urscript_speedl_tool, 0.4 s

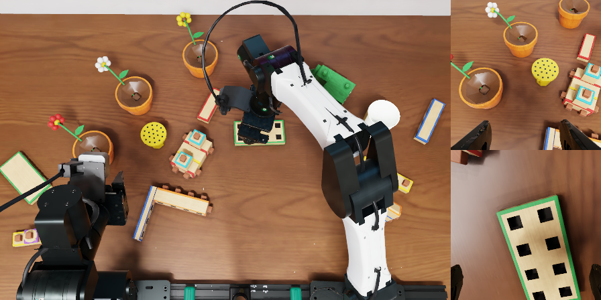R 65 822 362, -16 99 -5, 25 9 96, 89. L -216 667 188, 1 59 81, 100 2 -2, 47. Camera 901, 0 94 34, 100 0 0

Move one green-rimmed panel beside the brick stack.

speedl(in_tool([-0.022, 0.010, 0.015, 0.00, -0.19, -0.32]), a=5) # right
rq_move(1) # right
speedl(in_tool([-0.002, -0.004, -0.005, 0.02, 0.04, -0.03]), a=5) # left
rq_move(122) # left
